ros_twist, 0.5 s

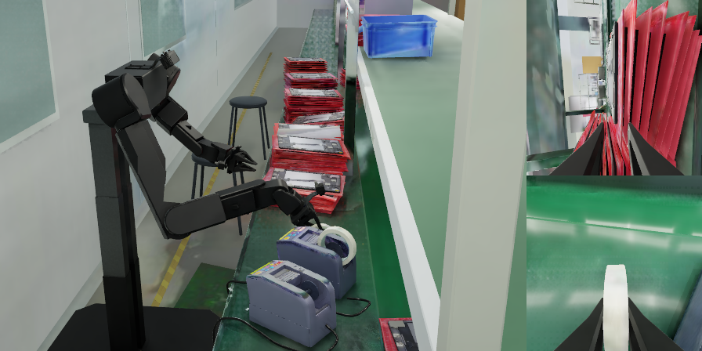R 558 -126 91, 70 10 -71, 14 -99 0, 20. L 309 350 114, 92 -34 -19, -19 4 -98, 23. Camera 544 -1771 857, -9 94 -34, 100 9 0

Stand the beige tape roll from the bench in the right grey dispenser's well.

right_twist: {linear: {x: 0.001, y: 0.000, z: 0.169}, angular: {x: 0.00, y: 0.02, z: -0.13}}
right_gripper: {position: 0.013}
left_twist: {linear: {x: 0.000, y: 0.000, z: 0.000}, angular: {x: 0.00, y: 0.00, z: 0.00}}
left_gripper: {position: 0.024}
